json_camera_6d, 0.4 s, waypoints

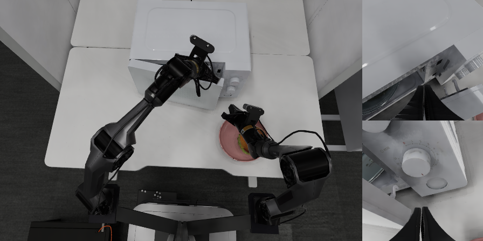R 209 -53 964, -27 -65 71, 86 17 48, 0. L 76 -185 807, 36 -27 89, 83 53 -17, 0. Camera 1000, -1 -31 -95
{"right": {"position": [0.209, -0.053, 0.964], "rotation": [0.434, -0.739, -0.516, 0.859, 0.168, 0.483], "gripper": 0.000}, "left": {"position": [0.076, -0.185, 0.807], "rotation": [0.429, -0.800, -0.419, 0.827, 0.534, -0.174], "gripper": 0.000}}

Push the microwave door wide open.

{"right": {"position": [0.209, -0.052, 0.965], "rotation": [0.433, -0.740, -0.514, 0.860, 0.168, 0.482], "gripper": 0.031}, "left": {"position": [0.078, -0.185, 0.815], "rotation": [0.429, -0.800, -0.419, 0.827, 0.534, -0.174], "gripper": 0.000}}
